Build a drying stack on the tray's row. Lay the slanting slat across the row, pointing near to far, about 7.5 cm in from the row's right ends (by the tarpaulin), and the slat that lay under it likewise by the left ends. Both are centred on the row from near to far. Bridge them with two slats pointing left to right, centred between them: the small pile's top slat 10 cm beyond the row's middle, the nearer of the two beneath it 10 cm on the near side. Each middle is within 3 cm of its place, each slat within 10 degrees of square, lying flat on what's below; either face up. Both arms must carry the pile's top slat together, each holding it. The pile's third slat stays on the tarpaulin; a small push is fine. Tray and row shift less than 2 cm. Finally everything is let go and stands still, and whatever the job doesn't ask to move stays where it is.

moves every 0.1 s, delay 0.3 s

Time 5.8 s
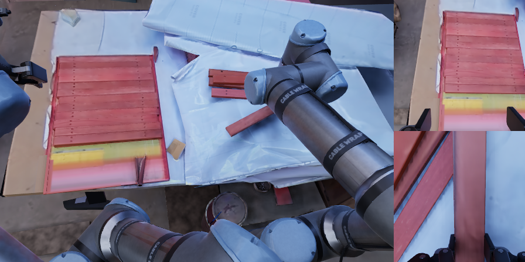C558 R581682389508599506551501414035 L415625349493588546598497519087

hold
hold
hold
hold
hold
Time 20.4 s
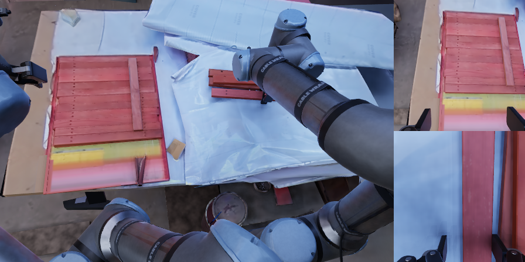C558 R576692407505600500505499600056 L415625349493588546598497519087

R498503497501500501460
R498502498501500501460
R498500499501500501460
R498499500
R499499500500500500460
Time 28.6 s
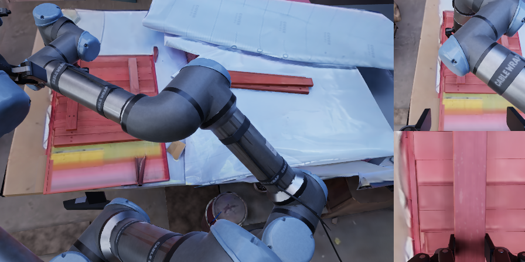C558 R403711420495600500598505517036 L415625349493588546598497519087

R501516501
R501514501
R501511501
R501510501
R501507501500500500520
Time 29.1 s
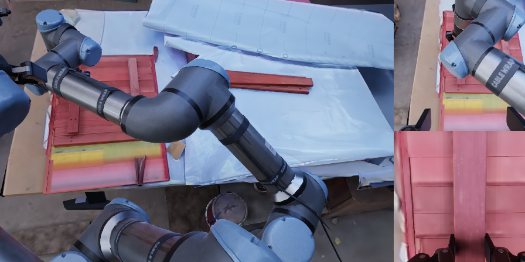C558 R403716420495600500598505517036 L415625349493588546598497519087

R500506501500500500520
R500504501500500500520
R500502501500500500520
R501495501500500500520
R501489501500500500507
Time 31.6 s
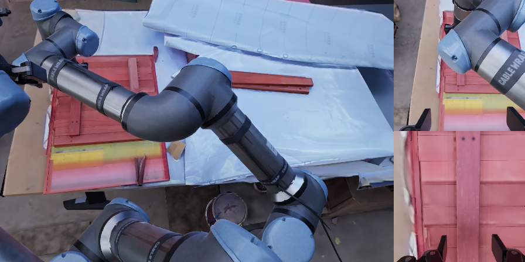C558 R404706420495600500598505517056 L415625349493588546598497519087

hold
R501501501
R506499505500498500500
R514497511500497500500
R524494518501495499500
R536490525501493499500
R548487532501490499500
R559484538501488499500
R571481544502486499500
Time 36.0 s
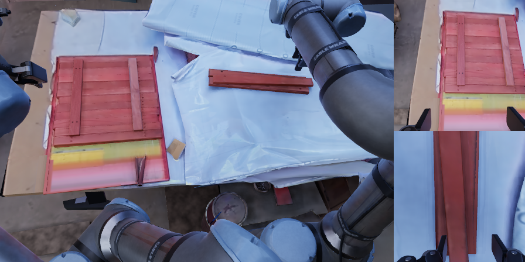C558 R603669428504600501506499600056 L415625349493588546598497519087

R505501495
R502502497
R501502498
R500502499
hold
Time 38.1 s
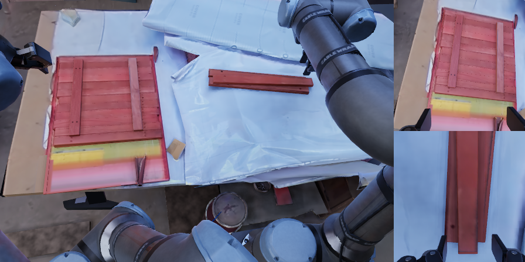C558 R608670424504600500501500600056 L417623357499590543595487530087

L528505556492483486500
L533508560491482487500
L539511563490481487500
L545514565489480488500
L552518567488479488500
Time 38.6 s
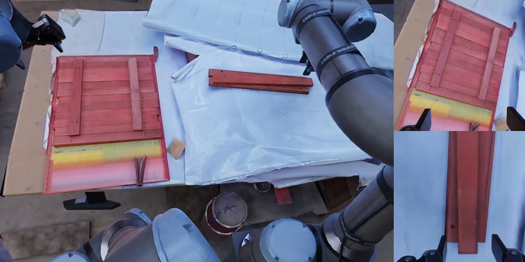C558 R608670424504600500501500600056 L423624371506593537586476545087

L559522568488478489500
L566526568487478490500
L573530567487478492500
L579534565487477493500
L586538562487477494500
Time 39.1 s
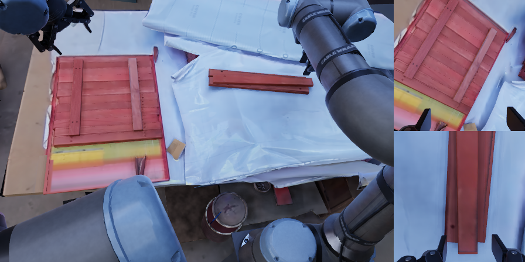C558 R608670424504600500501500600056 L436628391512595529571472565087

L592541558487477496500
L597544553488478497500
L601547548488478498500
L604549542489478499500
L605551536490479500500
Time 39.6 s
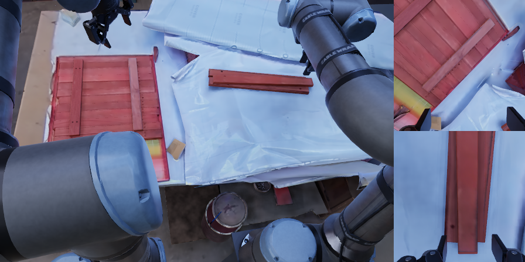C558 R608669424504600500501500600056 L460638410514597518551477583087

L606552529490479501500
L605553523491480501500
L603553517492481502500
L599552511493482502500
L595550506494484503500
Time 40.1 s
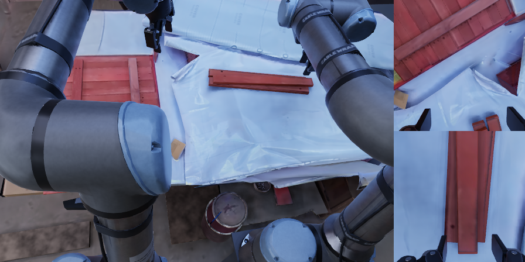C558 R608669424504600500501500600056 L490653423512599510531487594087

L588547502495485503500
L581544499495486503500
L573540496496488503500
L564535495497489503500
L553530494497491502500
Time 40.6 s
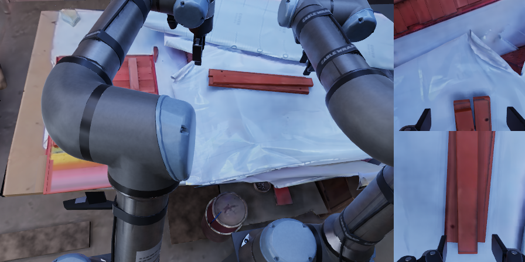C558 R608669424504600500501500600056 L519668427508600504513495599087

L542524495498493502500
L530518496499495501500
L519511497499497501500
L511507499
L506503500
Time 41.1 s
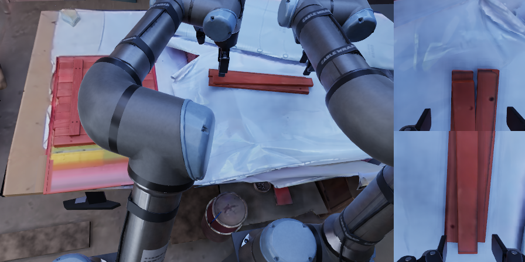C558 R608669424504600500501500600056 L537678425505600501503499600087

L503502500
L502501500
hold
hold
hold
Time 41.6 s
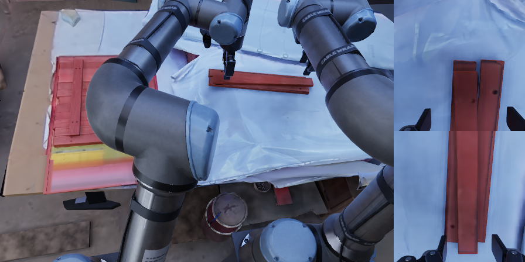C558 R608669424504600500501500600056 L541680425505600501501499600087

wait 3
R500506500
R500512500
R500518500
R500523500
R500526500
R500523500
R500524500 L499506500500500500468
R500524500 L499512499500500500468
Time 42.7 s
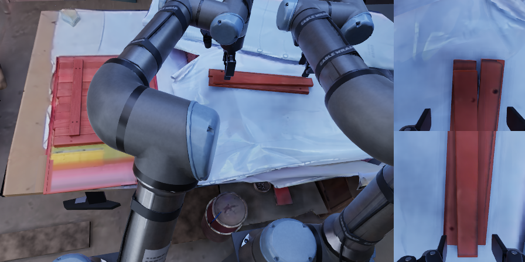C558 R608673424504600501501499600056 L541680425504600501501499600087

R500525501 L499518499500500500468
R500525501 L499521499
R500524501 L499523499500500500480
R500523500 L499523499500500500495
R500519500 L499519499
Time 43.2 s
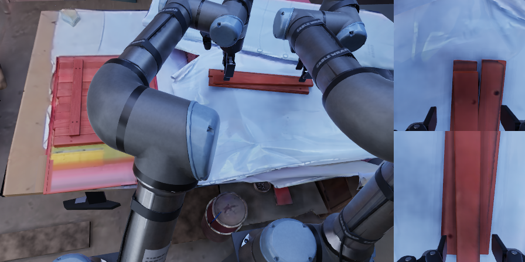C558 R608679424504600501501499600056 L541682425505600501500499600068

R500516500 L499516499
R500514500 L499513500
R500513499 L499512500
R500512499 L499511500
R500510499500499500460 L499509500500500500460
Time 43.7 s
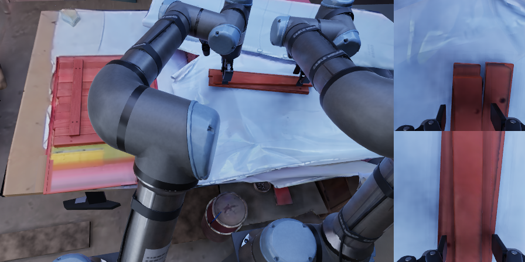C558 R608685425504600501501499600056 L541688425505600501500499600056

R500507499500499500460 L499506500500500500460
R500505499500499500460 L499504500500500500460
R500504499 L500503500
R500503499500500500460 L500502500499500500460
R500502499500500500464 L500502500499500500464
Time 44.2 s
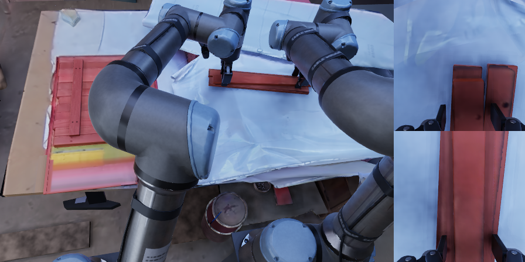C558 R608687425504600501501499600052 L541690425505600501500499600050

R500502499499500500464 L500502499499500500464
R500502499499500500464 L500501499500500500464
hold
hold
hold
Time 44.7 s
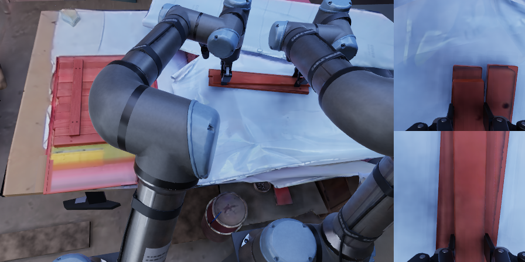C558 R608688425504600501500499600036 L541691425505600501500499600035

hold
R500496499 L500494500
R500490499 L500488500
R500484499 L500482500
R500478500 L500477500
R501475501 L500473501
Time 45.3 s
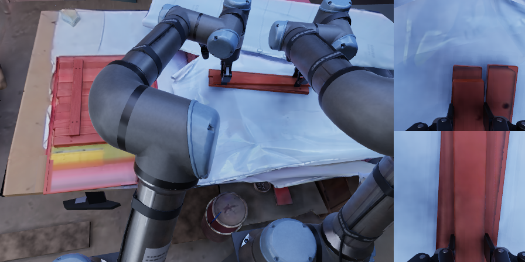C558 R608688424504600501500499600036 L541691425505600501500499600035

R500479501 L500478501
R500485501 L500483501
R500490501 L500488500
R500494500 L500492500
R500496500 L500494500
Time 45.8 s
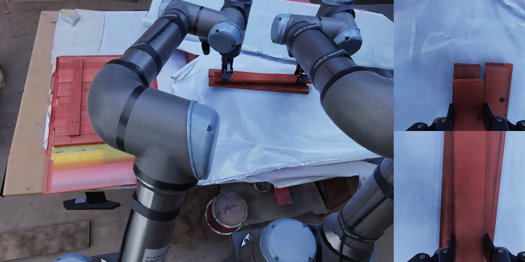C558 R608683424504600500500500600035 L541686424505600500500500600035

R500497500 L500495500
R500499500 L500496500
R500500500 L500497501
R500501500
R501501500
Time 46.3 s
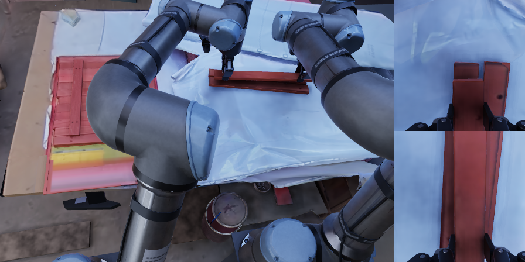C558 R608681424504600500500500600035 L541684424505600501500499600035

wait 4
R494502501 L494502500
R489502502 L488502501
R483503503 L483503502499499500490
R478503504 L478503502
R476503505500499500490 L476503502
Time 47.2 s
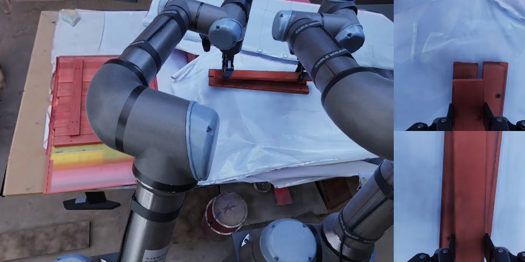C558 R608680425504600501500499600035 L540683425505600501500499600035

R475503505 L475503502
R475502505 L475503502
R475502505 L475503502500499500490
R475502506 L475503502
R475502506 L475503502
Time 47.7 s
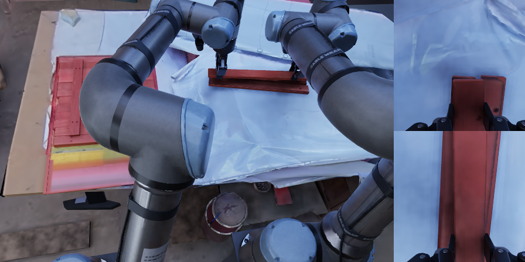C558 R602681426504600501500499600035 L534684426505600501500499600035

R475503506500499500490 L475503502
R475503506 L475503503500499500490
R475502506 L475503503
R475502506 L475503502
R475502505500499500490 L475503502
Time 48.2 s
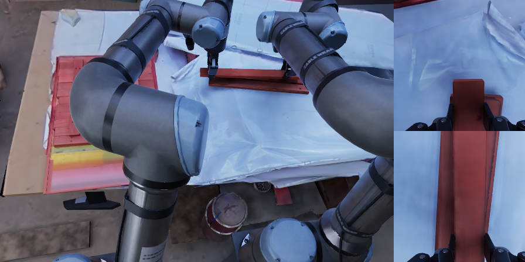C558 R594682427504600501499499600036 L527684426505600501499499600035

R475502506 L475503502499499500490
R475502506 L475502503
R475502506500499500490 L475502503
R475501506 L474503503500498500490
R475501506 L474503502
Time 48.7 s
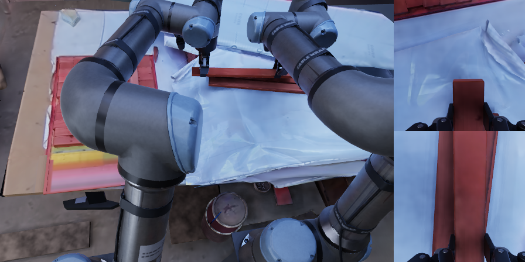C558 R588682428504600501498499600036 L520685427505600501498499600035

R475501506500499500490 L475503502
R475501506 L475503502
R475501506 L475503502
R475502506500499500490 L474503502
R475502506 L474503502
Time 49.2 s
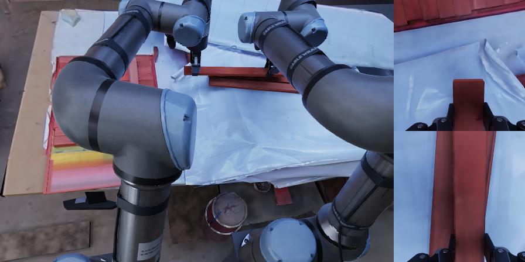C558 R581683430504600501497499600035 L513685428505600501497499600035

R474502506 L474503502499499500490
R475501506500498500490 L474503502
R475501506 L475503502
R475501506 L475503502
R475501506 L475503502
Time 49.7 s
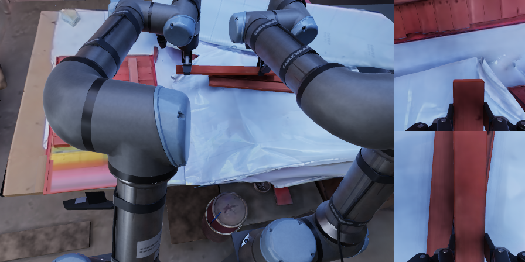C558 R573683431504600501497500600036 L506686429505600501496499600035

R475501506 L475503502500499500490
R475501506 L475503502
R475502506 L474503502
R475502506500499500490 L474503502500499500490
R475502506 L475503502
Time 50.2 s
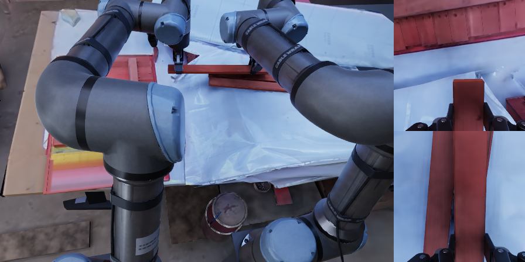C558 R565684433504600501495500600035 L498686430505600501495499600035

R475502506 L475503502
R475502506 L475503502499499500490
R475501505 L475503502
R475501505500499500490 L475503502
R474501505 L474503502499498500490
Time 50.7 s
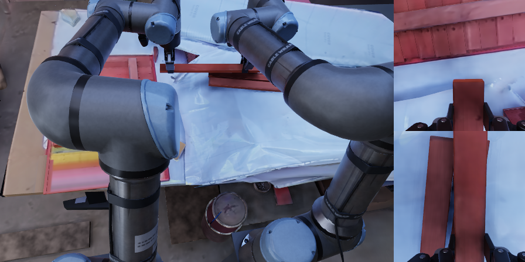C558 R558684435504600501494499600035 L490687431505600501494499600035

R474501506 L474504502
R475502506 L474504502
R475502506500499500490 L475504502
R475502506 L475503502
R475501506 L475503502
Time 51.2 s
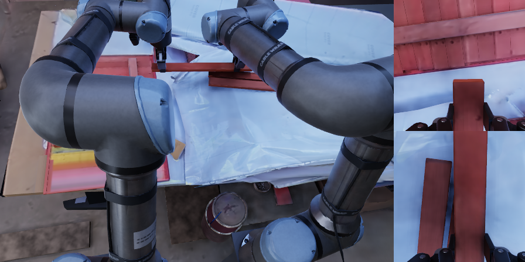C558 R551685436504600501493499600035 L483687432505600501493499600035

R475501505500499500490 L475503502
R475501505 L475503502500499500490
R474501505 L475503502
R475502506500499500490 L475503502
R475502506 L475503502
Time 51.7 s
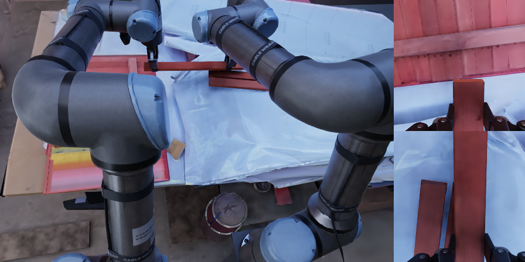C558 R544686438504600501493499600035 L476688433505600501492499600035

R475502506 L475503502500499500490
R475502506500499500490 L475503502
R474502505 L475503502
R474502505 L475503502500499500490
R474502505500499500490 L475503502
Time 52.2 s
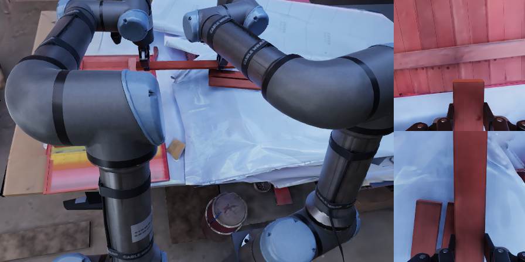C558 R537686439504600501492499600035 L469689433505600501492499600035

R475502505 L475503502
R475502505 L475503502499499500490
R475502505500499500490 L475504502
R475502506 L475504502499499500490
R474502506 L475504502
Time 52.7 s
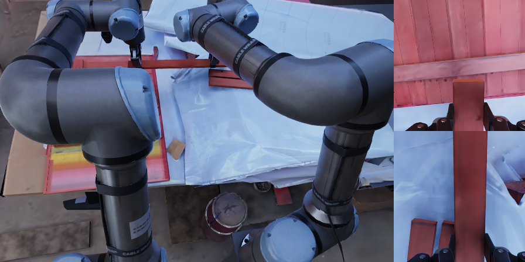C558 R529687441504600501491499600035 L461689434505600502491499600035

R474502506500498500490 L475504502499498500490
R474502506 L474504502
R475502506 L475504502
R475502505 L475504503
R475502505 L475503503500499501490
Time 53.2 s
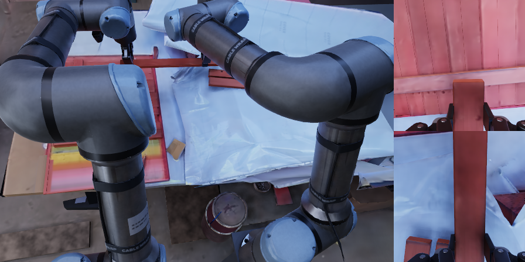C558 R522687442504600501490499599035 L454689435505600501489499599035

R474502505500499501490 L475503503
R474502505 L474503503
R474503505 L474502503
R474503505 L474503503500499501490
R474503505500499501490 L474503503
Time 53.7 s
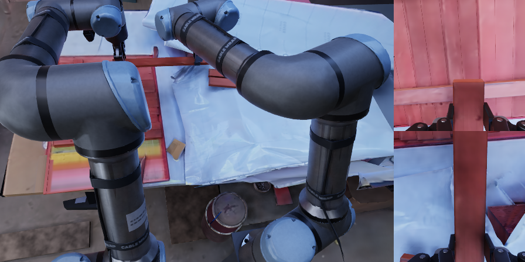C558 R514688444504600501489499599035 L447690436504600501488499599035

R475503505 L475503503499499501490
R475503505499499502490 L475502503
R475503505 L475502502499499502490
R474503505 L474502502
R474503505 L474503502
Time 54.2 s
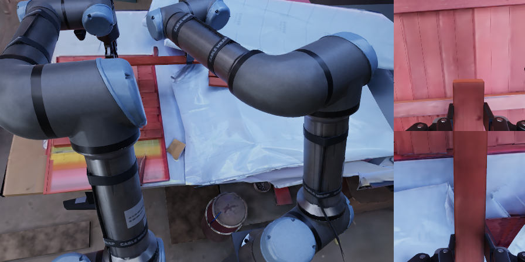C558 R507689445503600501488499599035 L440690437503600502488499599035

R474503505500499501490 L474503502
R474503505 L475503502499499501490
R474503505 L475503502
R474503505500499501490 L475503502
R474503505 L475503502499499501490
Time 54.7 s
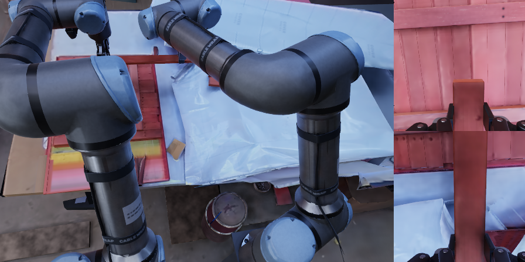C558 R500690447502600501487499599035 L432690438502600501487499599035

R474503505500499502490 L475503503
R474503505 L475503503
R474503505 L475503502499499501490
R474503505499499501490 L475503502
R474503505 L475503502500498501490
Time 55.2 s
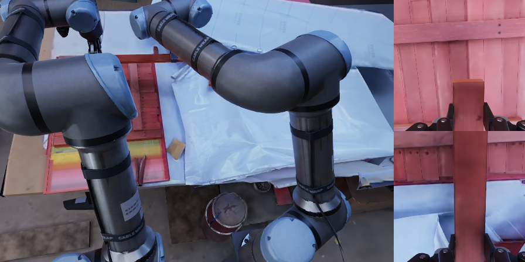C558 R493691448501600501486499599035 L425690439501600501486499599035

R474503505499499501490 L475503502
R475503505 L475503502
R474504505 L475503503500499501490
R474504505500499501490 L475503503
R474504505 L475503503499499501490
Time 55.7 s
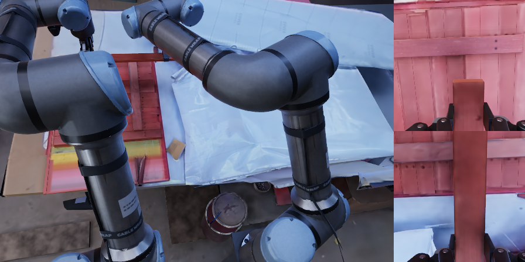C558 R486691450500600501485499599036 L419690439500600501485499599035

R474504504500499502490 L475503503
R480503503 L480503502
R481505503 L481505502
R481507503 L481507502499499501490
R479508504 L480509502
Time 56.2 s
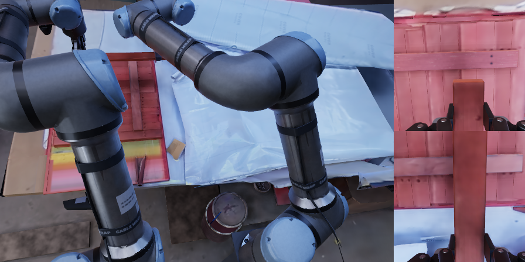C558 R478693451499600501484499599036 L411691440499600501484499599035

R478510504500499501490 L478510502
R477510504 L478510502500499502490
R477511504 L477510502
R476511504499499501490 L477510502
R481508503 L482508501
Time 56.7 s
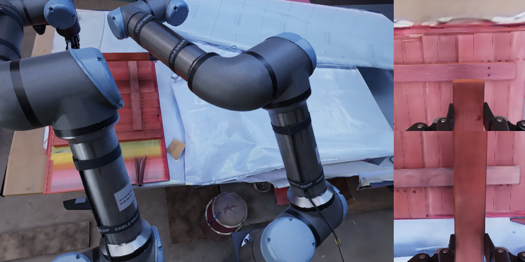C558 R472695452498600500484499599036 L405692441498600500483500599035

R483511503 L483511501
R484513502 L485513501
R484516502500499501490 L485516502499499501490
R484518503 L484518502
R484519503 L484518502
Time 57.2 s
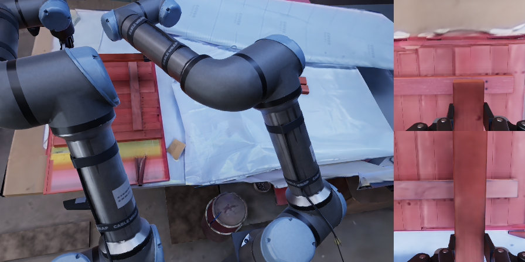C558 R467698454497600500483500599036 L400695441497600501483499598035

R483519503500499502490 L483519502
R483519502 L483519502
R486515502 L487515501
R489517501 L489517501
R490518501 L490519501
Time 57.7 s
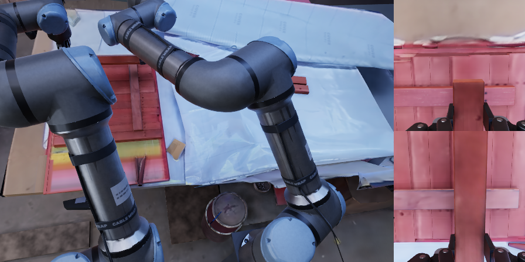C558 R462703455496600500482499598035 L396699442496600500482499598035

R491521501 L491522501
R491523500 L491524500
R492524500 L492526500
R492525500 L492527500
R492525500 L492527499
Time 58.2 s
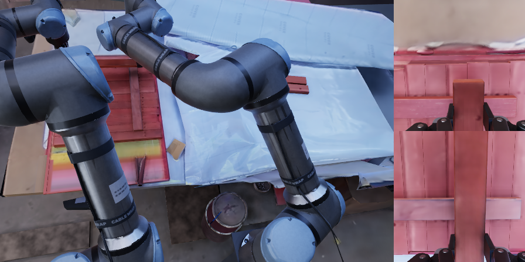C558 R460708455495600500482499598035 L393703443496600500482499598035

R494522500 L494524499
R496518499 L495520499
R497514499 L497516499
R498512499 L498513498
R499509499499500500521 L499511498499500501520
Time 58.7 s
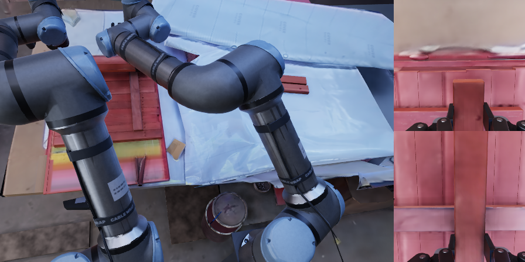C558 R458714456495600500482499598035 L391710443496600500482499598035

R499507499499500500521 L499509498499500501520
R499505498499500500521 L499507498499500501520
R500504499500500500521 L500505499499500500520
R500496499500500500521 L500498499500500500519
R499489499500500500507 L501492499
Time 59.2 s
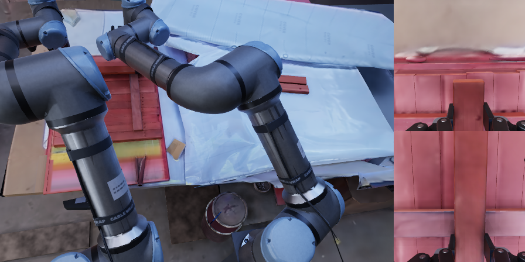C558 R457717455495600500482499598035 L390713443495600500482499598036

R499483499 L501485499
R499477500 L501479499
R498472501 L500474500
R498477501 L500479500
R499477500 L500478500
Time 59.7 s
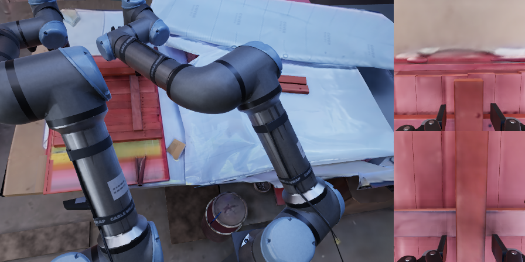C558 R457717455496600499482500598056 L390713443495600499482500598055

R499476500 L500478501
R499474500 L500476501
R499472500 L500474501
R498471500 L500473501
R498476500 L500478500
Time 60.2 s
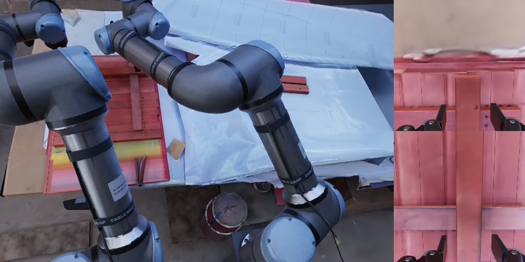C558 R457711455496600499482500598056 L390707443495600499482500598055

R498482500 L500484500
R499487500 L500490500
R499491500 L500493500
R499494500 L500495500
R499497500 L500497501
